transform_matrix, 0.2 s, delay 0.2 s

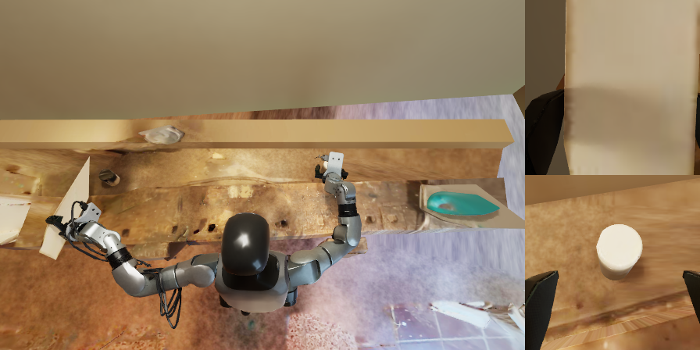R 385 -270 59, 67 -11 -73, -17 -99 0, 80. L 96 610 199, 13 90 -42, -44 -33 -84, 74. Camera -40 -36 1045, 37 2 -93, 4 -100 -1
right matrix: 0.722 -0.169 0.671 0.385 -0.126 -0.986 -0.113 -0.270 0.680 -0.003 -0.733 0.059; gripper: 0.080
left matrix: 0.890 -0.438 0.126 0.096 -0.288 -0.326 0.900 0.610 -0.354 -0.837 -0.417 0.199; gripper: 0.074

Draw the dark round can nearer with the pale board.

right matrix: 0.721 -0.170 0.671 0.385 -0.125 -0.986 -0.114 -0.270 0.681 -0.002 -0.732 0.059; gripper: 0.082
left matrix: 0.883 -0.460 0.100 0.090 -0.270 -0.322 0.907 0.613 -0.385 -0.828 -0.409 0.203; gripper: 0.055
